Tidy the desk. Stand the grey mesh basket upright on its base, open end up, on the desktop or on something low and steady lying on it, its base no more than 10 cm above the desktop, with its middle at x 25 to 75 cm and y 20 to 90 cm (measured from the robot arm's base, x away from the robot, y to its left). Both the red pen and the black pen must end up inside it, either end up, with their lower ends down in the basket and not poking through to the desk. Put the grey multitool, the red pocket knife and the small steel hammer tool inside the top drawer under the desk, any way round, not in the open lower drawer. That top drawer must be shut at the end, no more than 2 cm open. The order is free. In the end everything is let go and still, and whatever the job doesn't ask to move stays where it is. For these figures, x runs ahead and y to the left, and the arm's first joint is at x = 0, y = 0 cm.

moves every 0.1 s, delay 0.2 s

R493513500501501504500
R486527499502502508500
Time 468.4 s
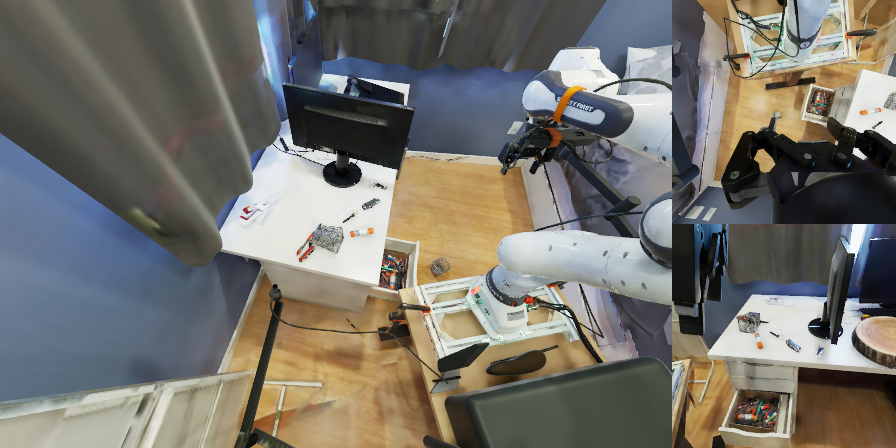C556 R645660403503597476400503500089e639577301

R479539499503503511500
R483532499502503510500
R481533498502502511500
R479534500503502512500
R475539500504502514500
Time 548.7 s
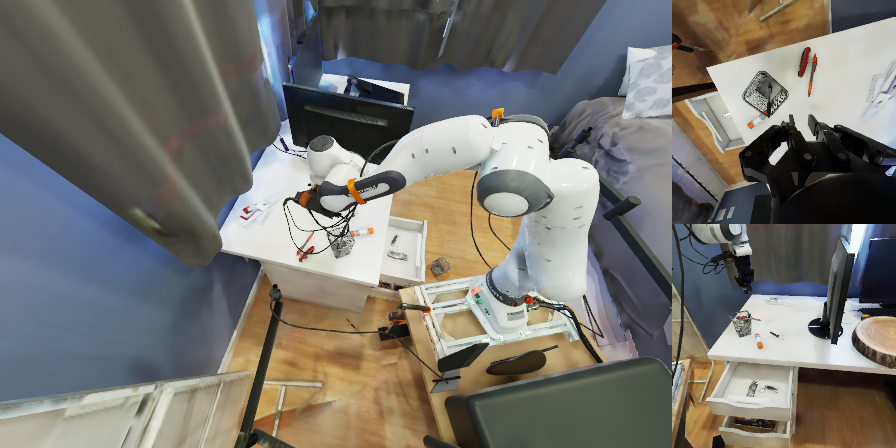C556 R486710404496600498412498547031e583595351

R470541512482501507500
R472544510485501506500
R472545508486501506500
R473546507486501507500
R477539507488501506500
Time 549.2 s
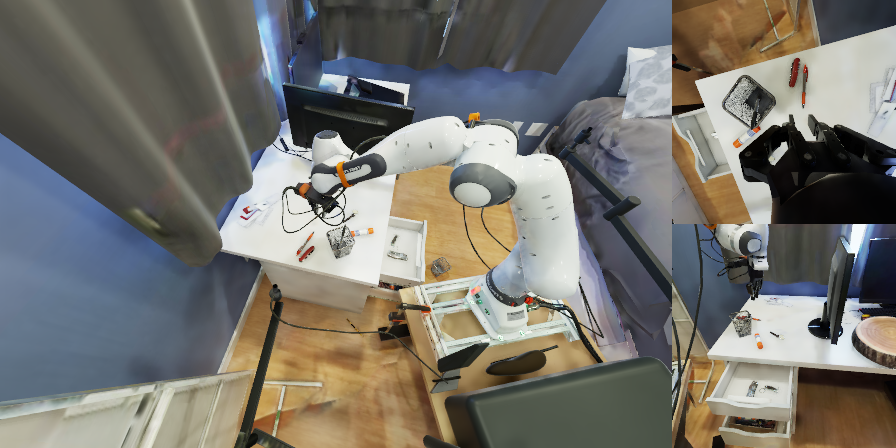C556 R481722408489598482412499548031e579604361

R479536508489501506505
R480531508490501505505
R480528506490501505500
R482525506490501505500
R483522505491501505500
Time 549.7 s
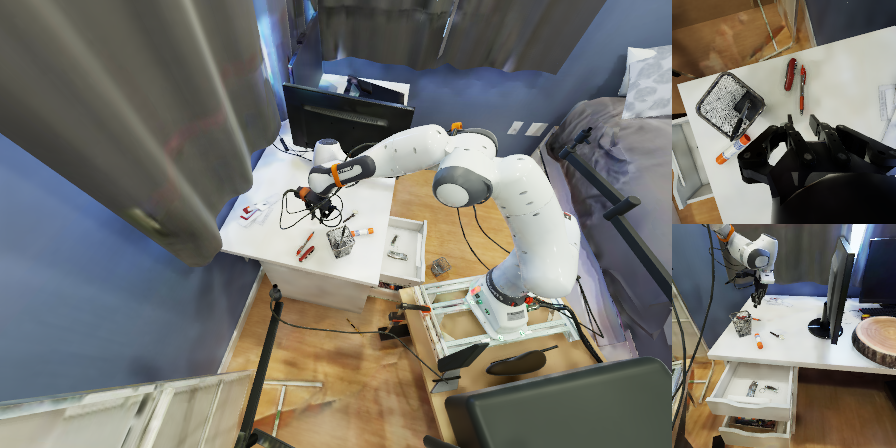C556 R478734410485595473413500548036e575614368

R485519505492501504500
R486517505493502504500
R487516504493502504500
R487516503493501504500
R488516503493501504500
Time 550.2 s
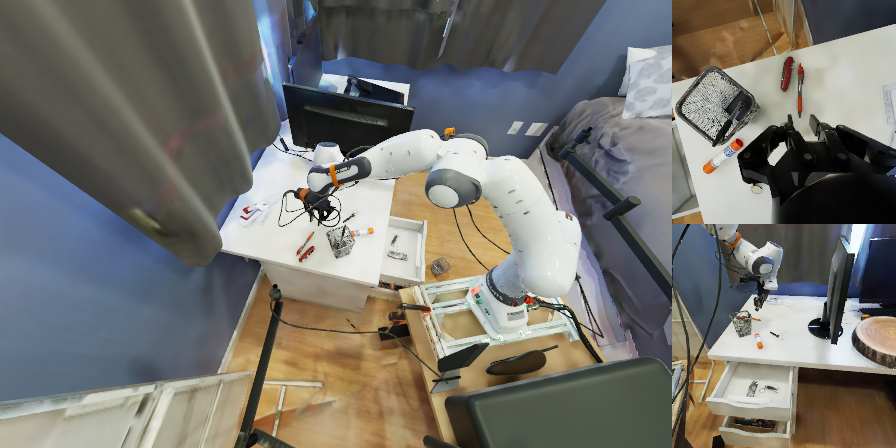C556 R476739411483593469413500549036e574620371

R489514503493501503500
R490511503494502503500
R490508503495502503500
R490506502495501503500
R491506502495501503500
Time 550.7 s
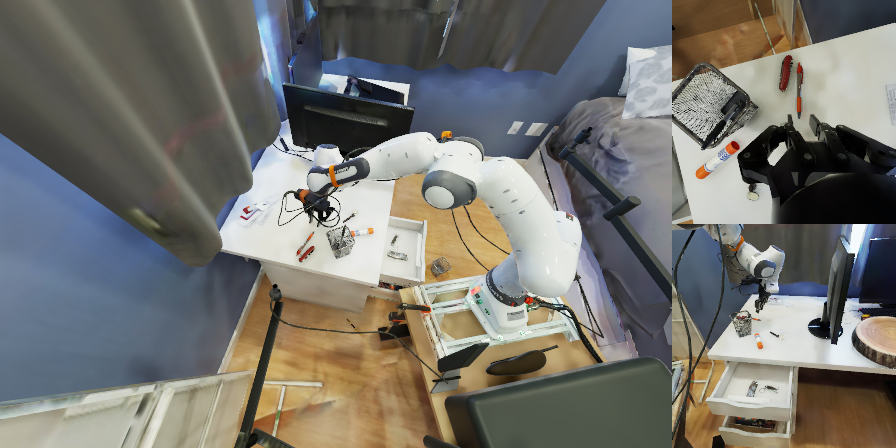C556 R475742411482593467413500549036e573623373

R491506502495501503500
R492506503496501503500
R494504504498501502500
R495501502
R496498500
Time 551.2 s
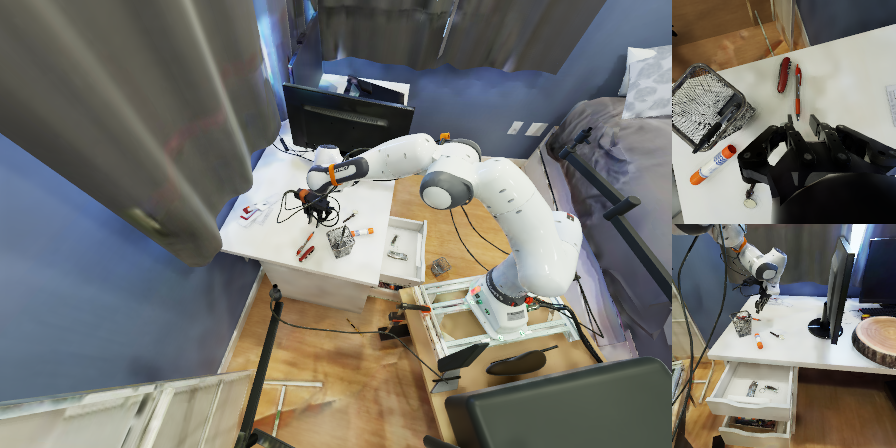C556 R474744412480591464413500550036e573626374

R498497499
R500497499
R502499499
R503499499
R503500499
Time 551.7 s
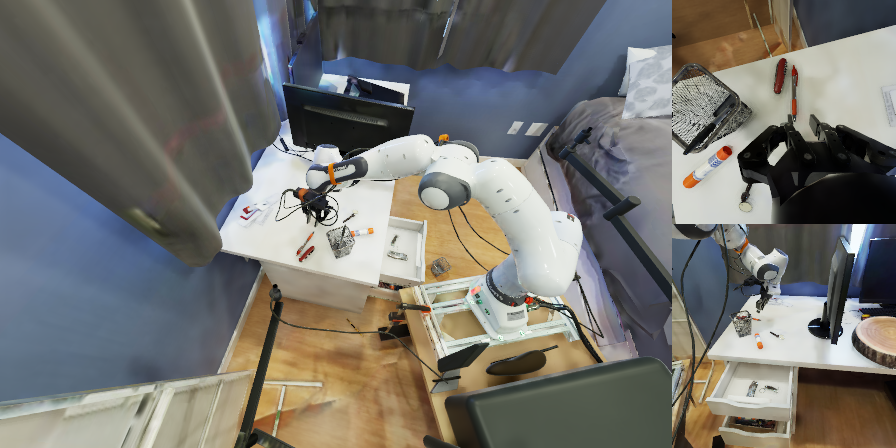C556 R473743412479590463413500550036e573627375

R503500499
R503500499
R503500499
R503500499
R503500499
R502499499
R502499500
R502499500
R502498500
R502498501
R501498501
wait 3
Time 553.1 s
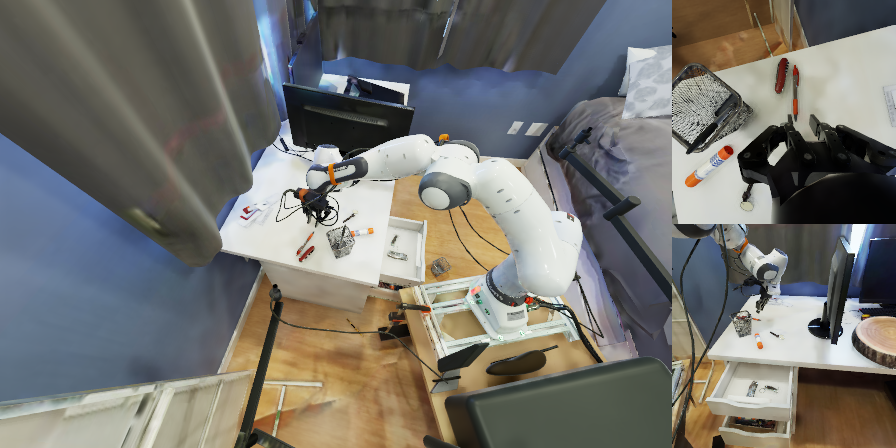C556 R473743412479591463413500550036e573627374

hold
hold
R495510495
R491518490
R488526487
R485531487
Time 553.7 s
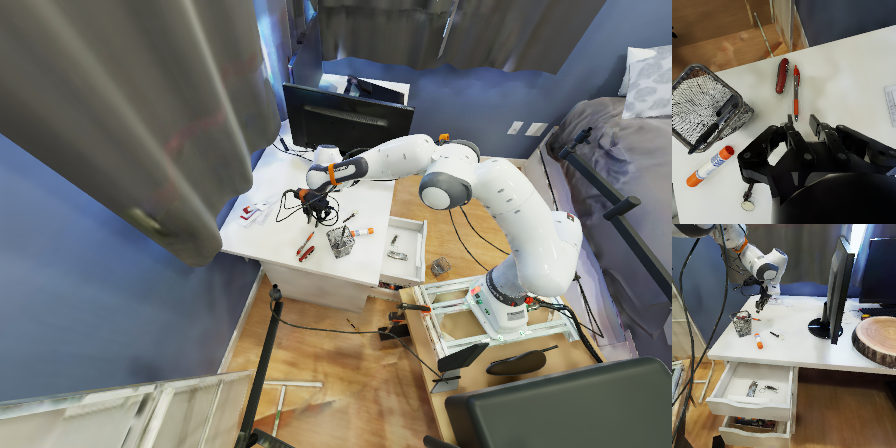C556 R473744410480591463413501549036e572627374

R486528492
R488526496
R488523500
R488520501
R487516502
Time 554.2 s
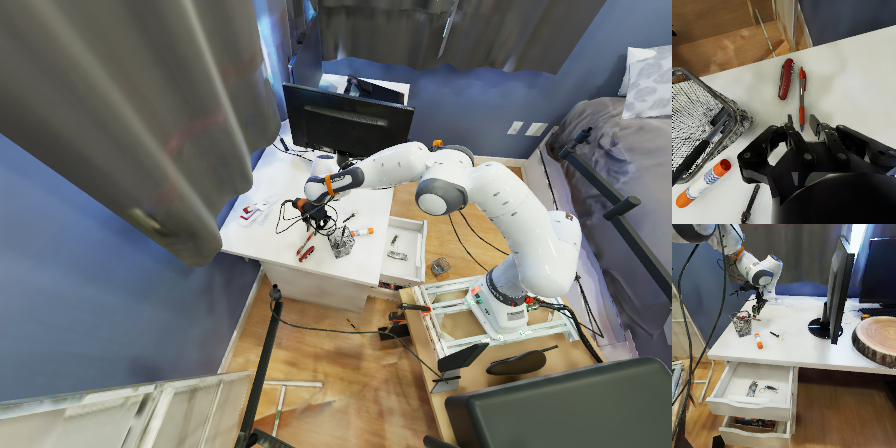C556 R472752405481591464413502549036e570630372

R486514502499501503500
R486514502499501503500
R486515501499501503500
R486516501499501503500
R486516501499501503500
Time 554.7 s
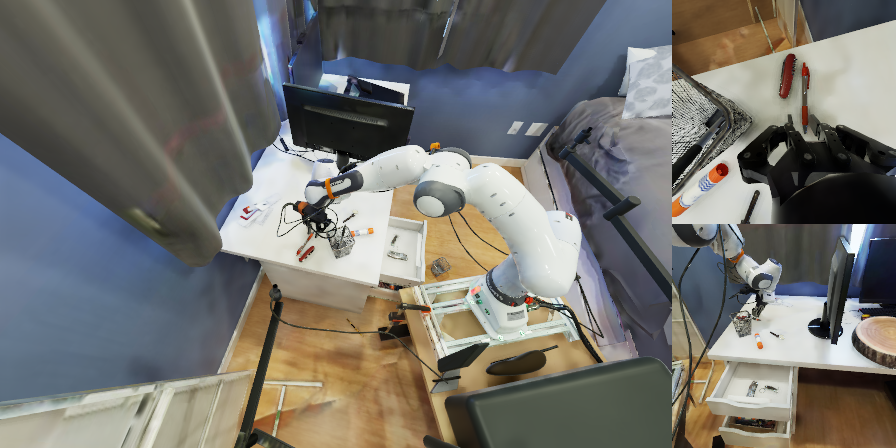C556 R473755405482591464413502549036e570632373

R486513502499501503500
R486510502499501503500
R486508503499501503500
R486508503499501503500
R486507502499501503468
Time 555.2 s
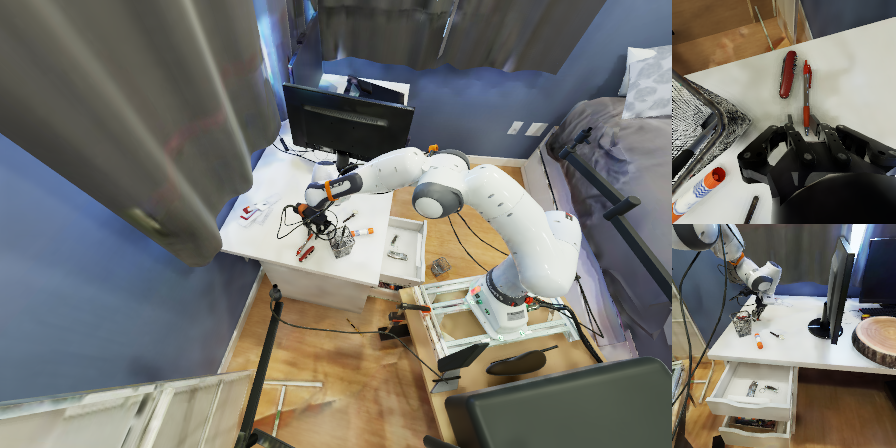C556 R473757404482591464413502549036e569634373

R486507502499501503468
R487506503499501503471
R489503505500501503481
R493500504500500502490
R497500503500500501494
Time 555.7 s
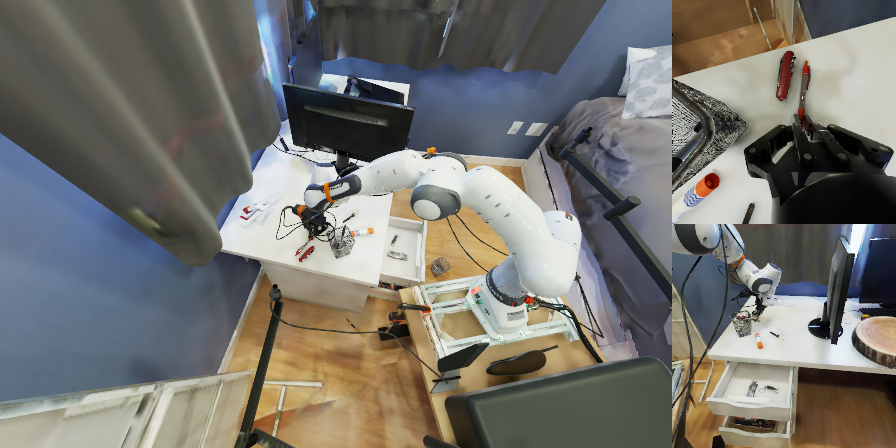C556 R470759405480591463413501550010e569637373

R499500502500500500494
R501500501500500500494
R502500500
R503500500
R503500500
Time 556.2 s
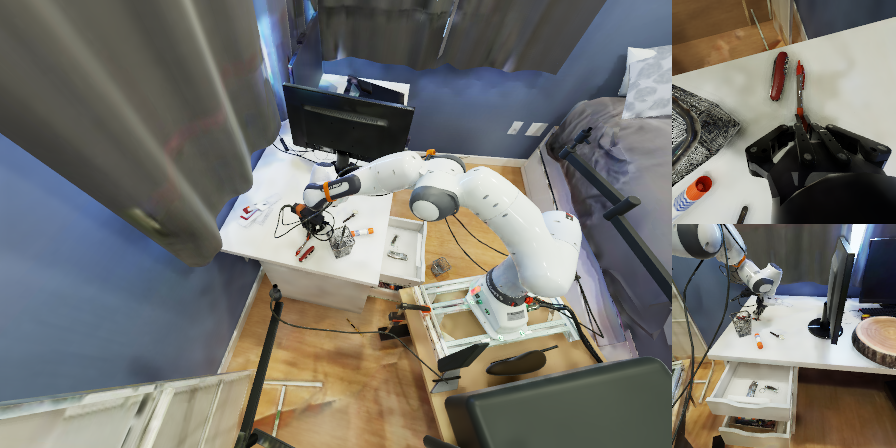C556 R468759405479591463414500550010e569638373

R503500500
R503500500
R503500500
R503500500
R503500500
R503500499
R503500499
R502500499
R502500499
R502500499
R502500499
R502500499
R502500499
R502500499
R502500499
R503485500501499499491
R503470500503498498491
R504447501507496496491
R503427503512495494491
R509415502516494491491
R516410500518493489491
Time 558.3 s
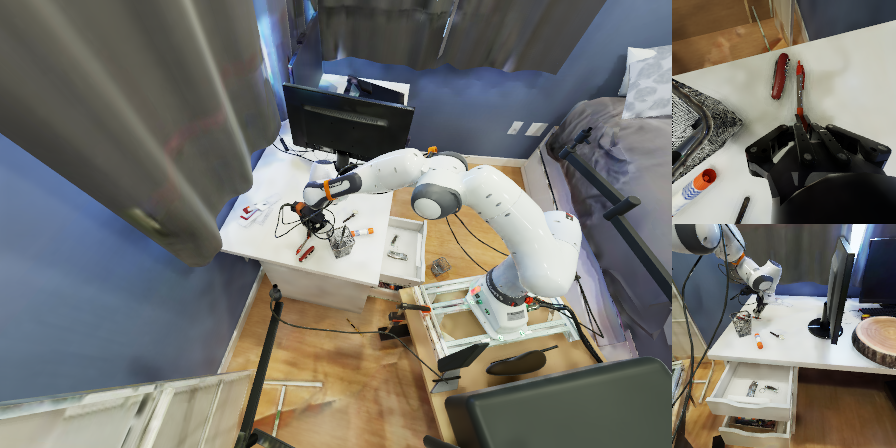C556 R469752407481593467412499548010e570631371

R527414499519493489491
R536419500520493489491
R545427501522493489491
R551432501522493490491
R554440499523493491491
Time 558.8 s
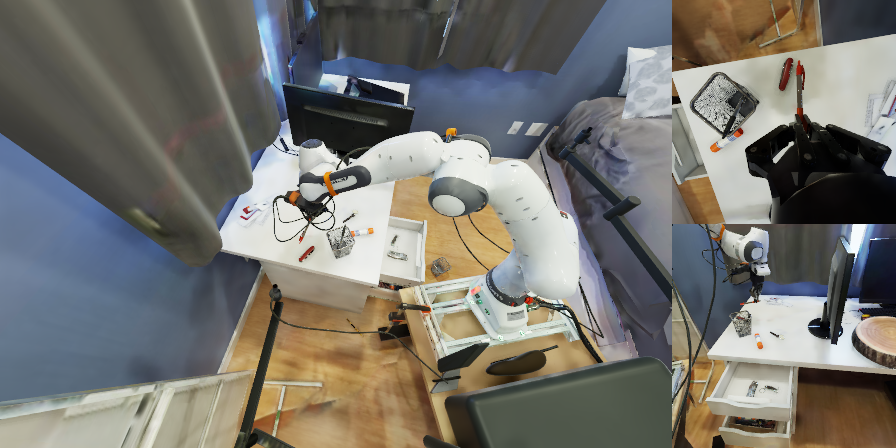C556 R475724409495599490407499538010e574611360

R555446497523492492490
R552455495524492494491
R550463493524492495490
R544472490523492497491
R539479488523491498491
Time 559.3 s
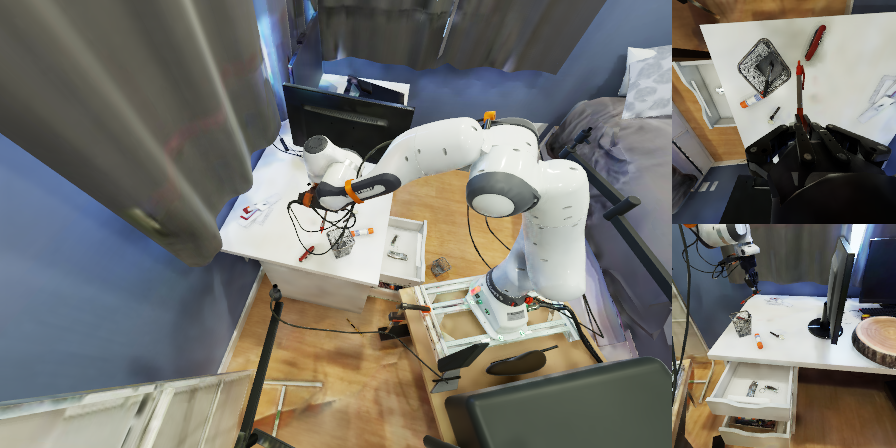C556 R494707411509597521404503527010e584593347

R525493483523492499491
R512503479523493499491
R497515476522494500491
R486522475522495500491
R480528480521496500491
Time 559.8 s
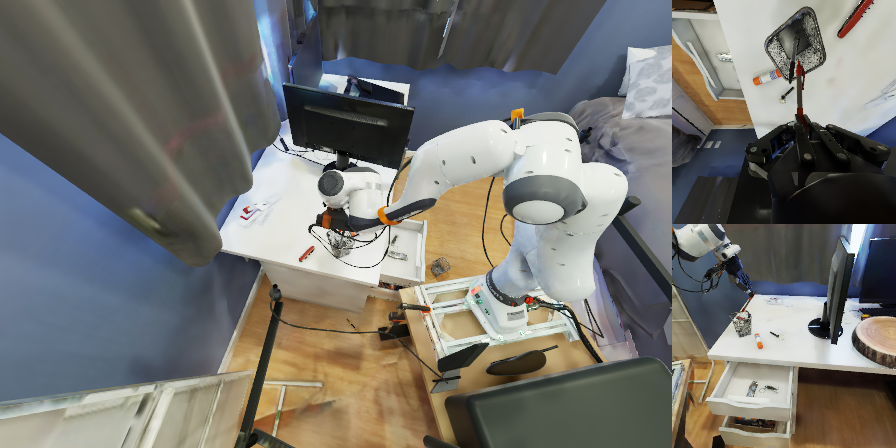C556 R506708405512586550402503518010e589587338

R477531485519497501491
R479521494514498501491
R479517499512498502491
R477512502510498502490
R476511502509498503491
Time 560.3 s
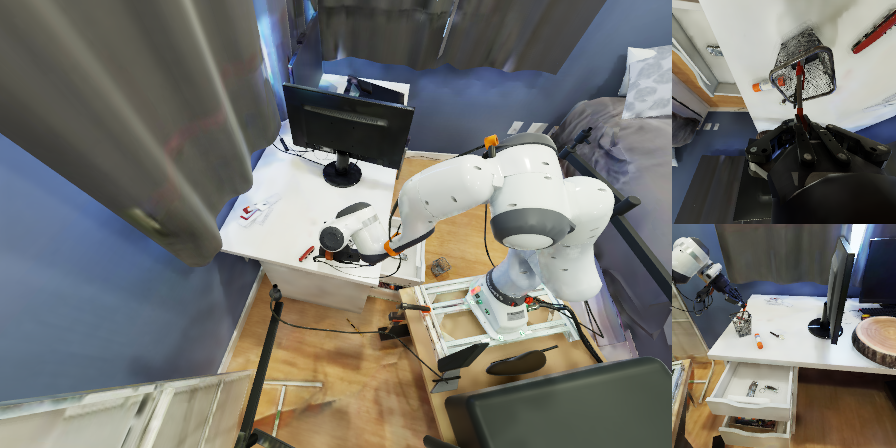C556 R506722397512575565401504515010e582592330

R476506502507499503491
R476505501507499503490
R476503502506498503491
R477502502506498503491e488513495
R477502502506498503490
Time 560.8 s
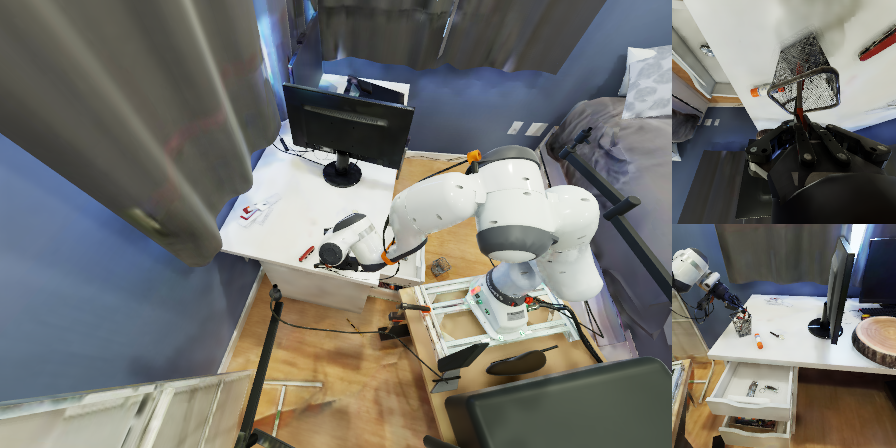C556 R505728396513571569401504515010e577597327

R478502501505499503491
R478502499505499503491
R478502499504499503491
R478500499504499503491
R478497499504498503491
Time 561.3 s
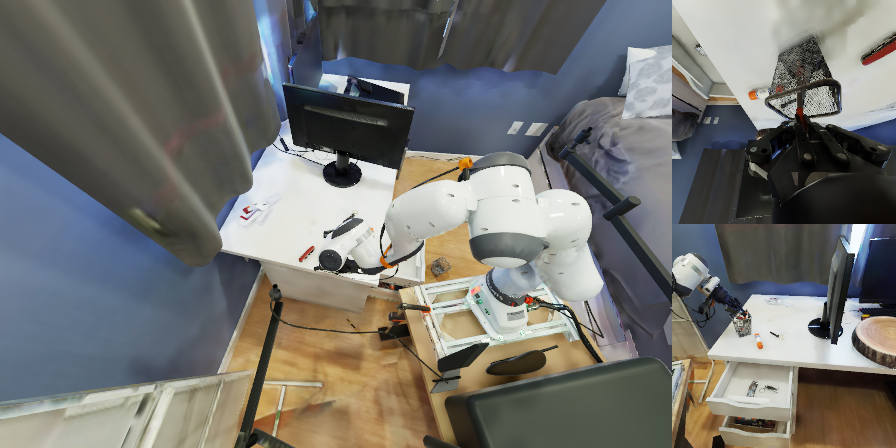C556 R505732396513569571401503515010e574600326

R478495500504498503490
R479493500503498503490
R479493500503499503490
R479492500503499503491
R482494500503499502491
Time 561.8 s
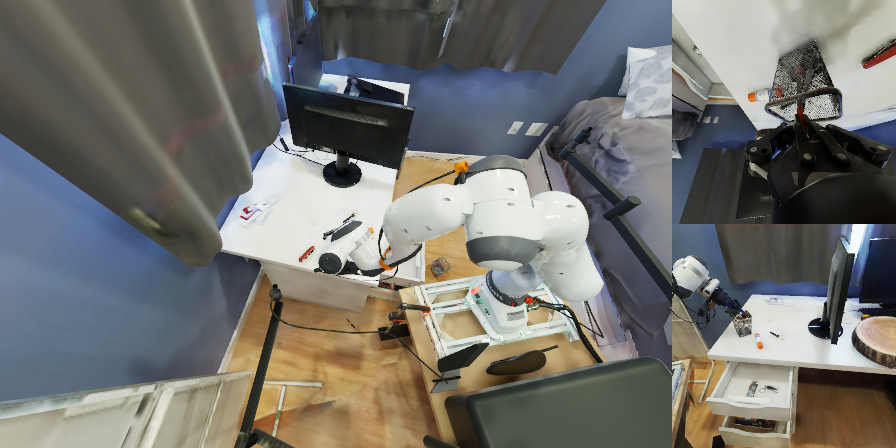C556 R503732396512568572401502514010e573601325

R489496500
R496498501
hold
R502499501
R502499501
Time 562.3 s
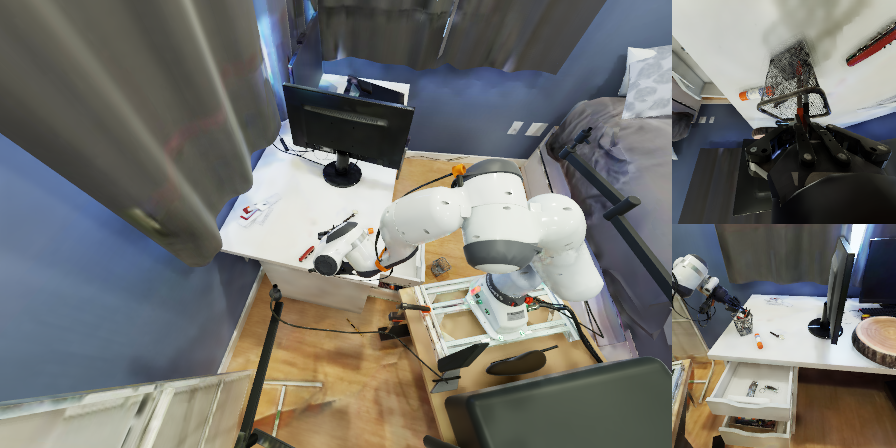C556 R499731396510567574401500514010e572602325

R502499501
hold
hold
R501499500499500500521
R501499500499500500520
R501499500499500500520
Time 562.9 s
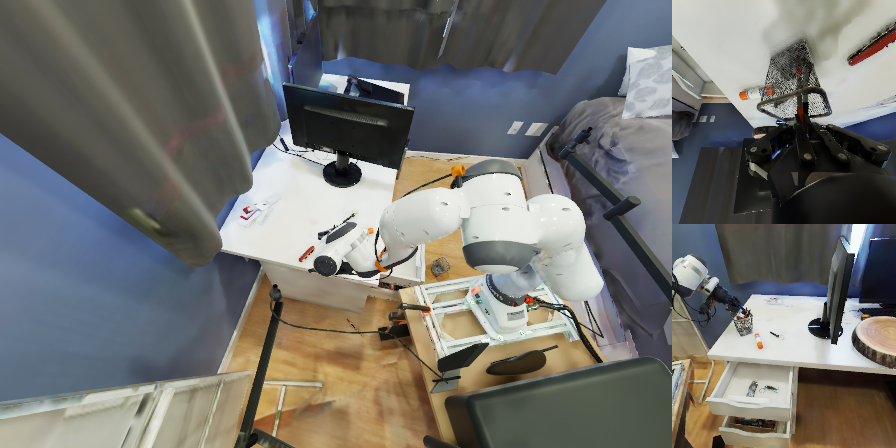C556 R499731396511566574401500514010e572603325

R501499500499500500511
hold
hold
hold
hold
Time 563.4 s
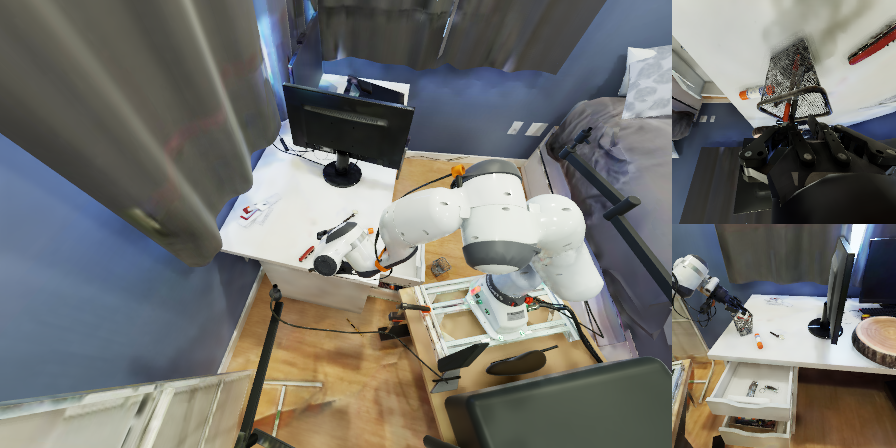C556 R499731396511566574401500514031e572603325

hold
hold
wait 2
R500487491
R500475483
R498466477498501500500
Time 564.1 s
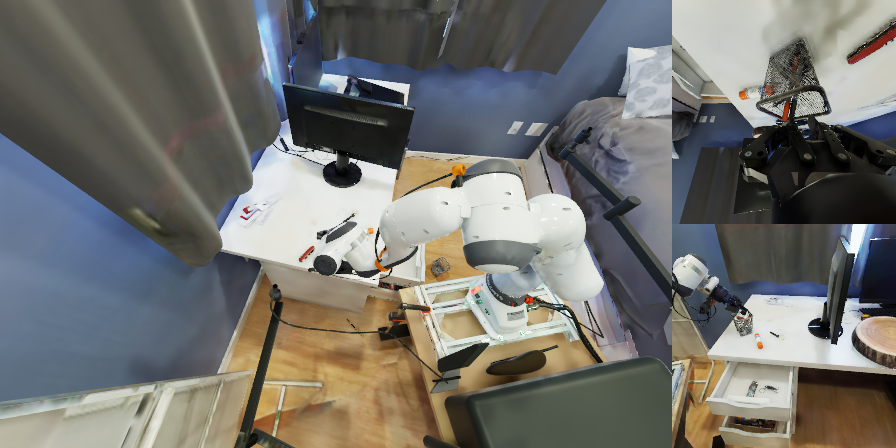C556 R499730396510567574401500514031e573601325

R499461472497502500500
R495469474492505501500
R492478478488507502500
R486489485484510504500
R479496491481512505500
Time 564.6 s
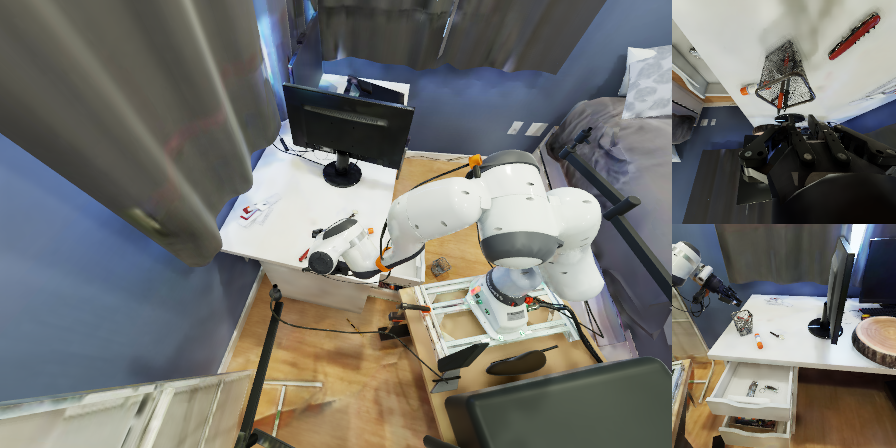C556 R495718389509571570401497517031e578596326

R473501495480514506500
R469504497479514507500
R466507496479514507500
R464511494478514507500
R463523494478513507500
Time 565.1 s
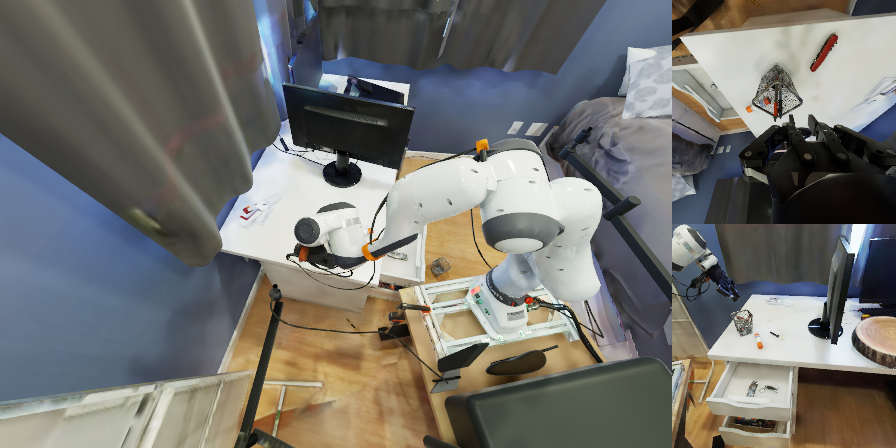C556 R486715387511589545407493536031e578596333

R462534493478513507500
R464546494480513506512
R465553494482511506512
R467553495484510505510
R470549495487508505509
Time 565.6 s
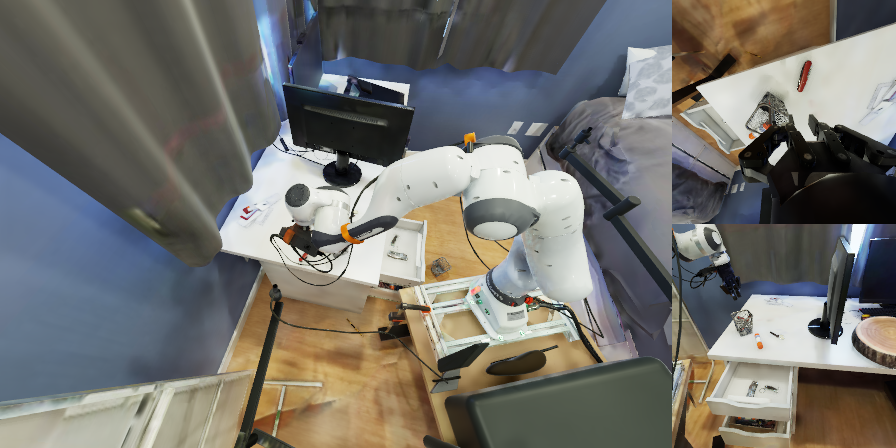C556 R477723385506598519415495553042e574602341

R474542496489506504508
R477536495491505503506
R480530495492504503500
R482526495493504503500
R484524495494503502500
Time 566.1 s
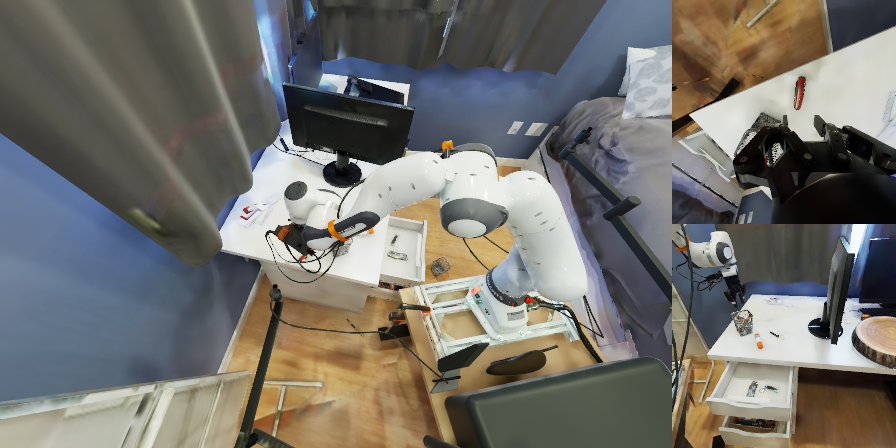C556 R472734385503600508420498559050e569610347

R486523496494503502500
R487522496494502502500
R487522496495502502500
R488522496495502501500
R489520496496502501500
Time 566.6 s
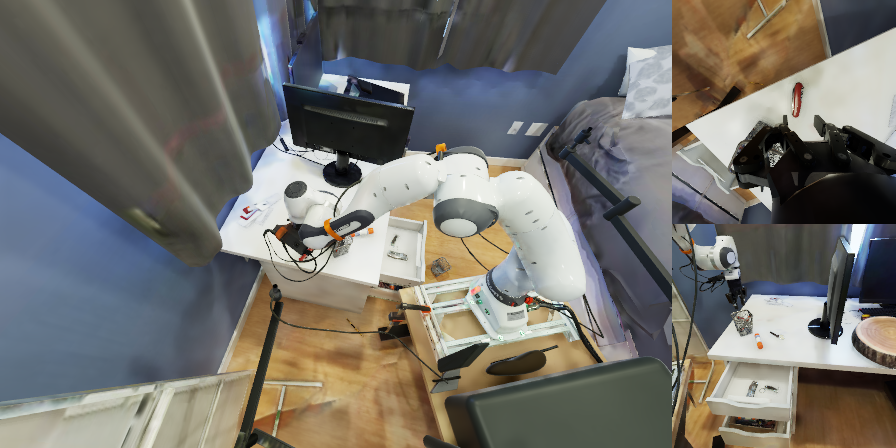C556 R469737385501600503421499562050e568613349

R491517495496501501500
R492515495497501500500
R493513496
R493513496
R494513495
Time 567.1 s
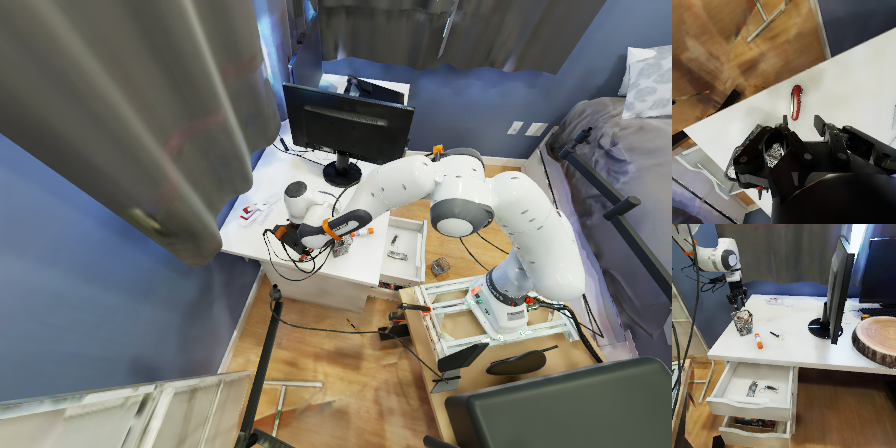C556 R468739385500600502422499562050e567616350

R495513496
R497509498
R498504500
hold
R501497500
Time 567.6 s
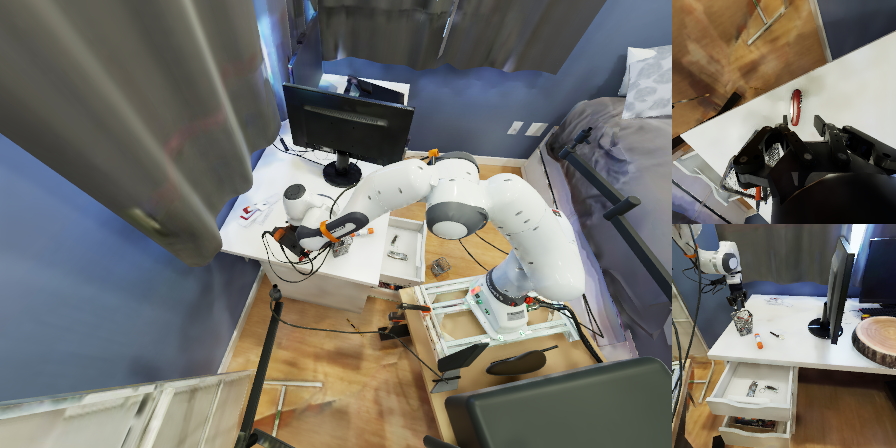C556 R467743384500600500422500563050e565618350

R502497499
R503498498
R503498498
R503499499
R503498499
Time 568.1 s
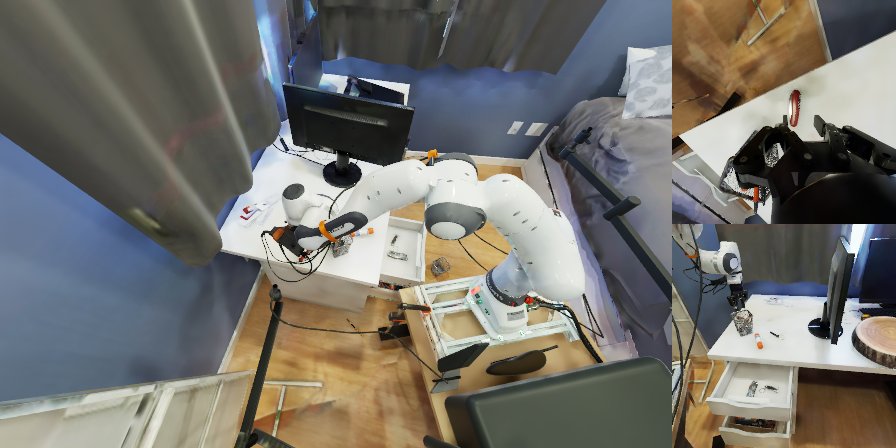C556 R466742384500600500422500563050e565619351

R502498500
R502498500
R502498500
R502498500
R502498500
R502498500
R502499500
R502499500
R503500500
R503500500
R502500500
hold
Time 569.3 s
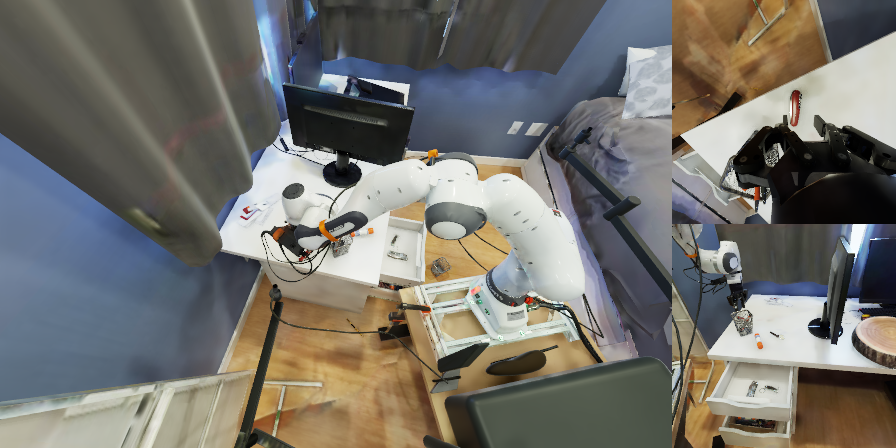C556 R466742384501600500422501563050e565618351

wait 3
R498512501
R497522502500501501500
R496531502
R493536503
R491533503501502502500
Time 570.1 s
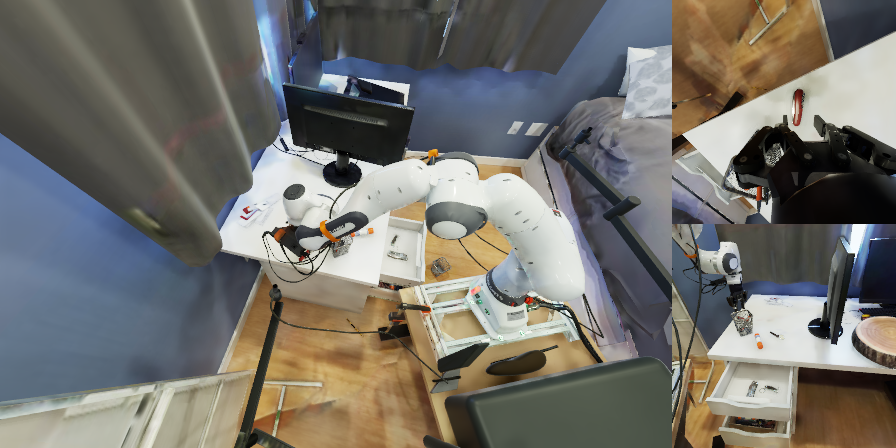C556 R468744383502600500422502563050e565619351

R489530502
R488525502
R487522502
R486517502
R486516502
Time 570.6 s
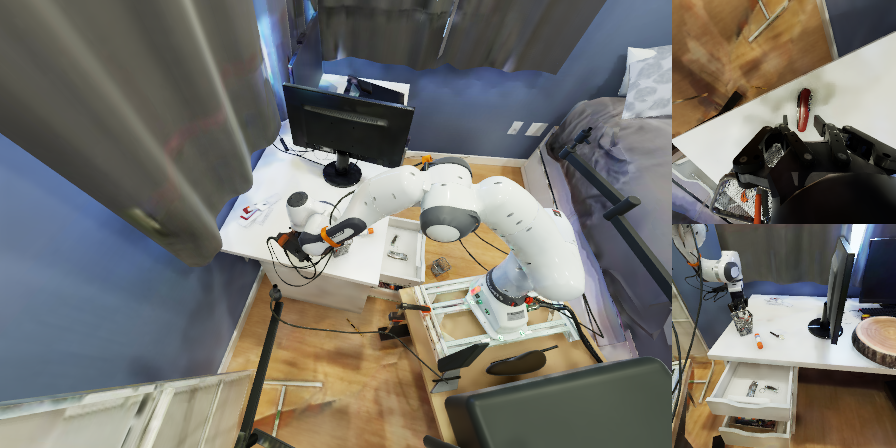C556 R470753383502600500422502563050e563623351

R485516502
R486518502
R486519502
R486519502
R486516502
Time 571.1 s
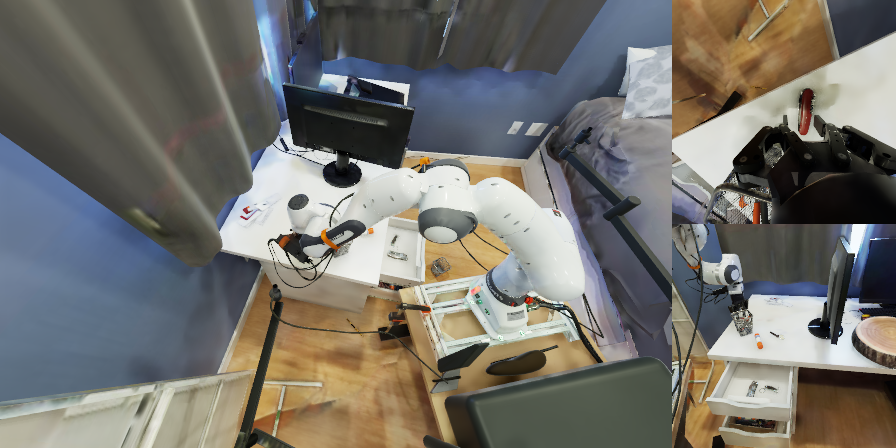C556 R470756383502600500422502563050e563624351

R485513502500502502500
R485510502500502502500
R485509502500502502500
R486509502500502502460
R487509502500502502460
